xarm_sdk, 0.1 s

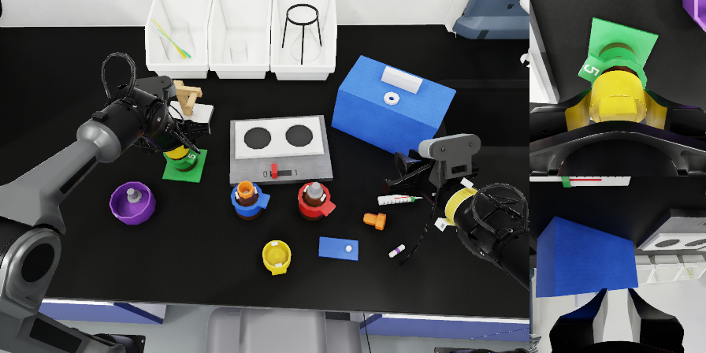R 340 -214 141, 83 29 -47, -27 96 9, 22. L 399 233 95, 37 6 -93, -17 99 0, 53. Camera -9 4 697, 48 6 -87, 4 -100 -4
right.set_servo_cartesian([339.6, -213.8, 140.6, 168.7, 61.0, -173.9])
right.set_gripper_position(217)
left.set_servo_cartesian([399.0, 233.0, 95.0, -179.9, 22.2, -170.0])
left.set_gripper_position(521)

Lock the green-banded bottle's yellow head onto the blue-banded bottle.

right.set_servo_cartesian([341.1, -208.2, 137.9, 170.0, 60.6, -170.8])
right.set_gripper_position(219)
left.set_servo_cartesian([408.5, 239.6, 126.9, -181.3, 25.8, -171.0])
left.set_gripper_position(119)
